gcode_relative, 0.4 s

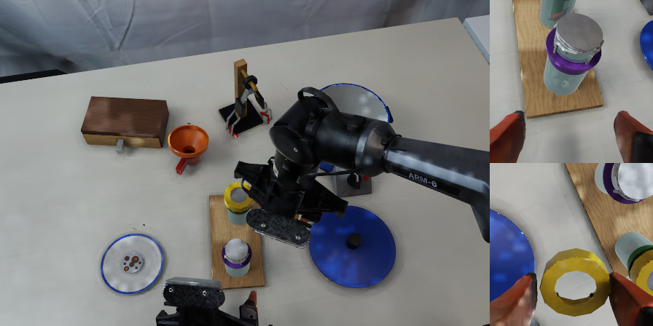R 260 -81 122, 2 2 -100, 57 82 3, 50. L 160 29 64, 64 -41 -65, -36 -91 21, 65. Camera -9 39 743, 50 -11 -86, -21 -98 0

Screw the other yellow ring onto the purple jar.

T1 G91 G1 X-17.3 Y42.7 Z2.3 A-0.2 B-0.4 C7.3 S37.6
T2 G91 G1 X0.0 Y-5.0 Z-8.4 A2.2 B-7.1 C3.7 S65.8
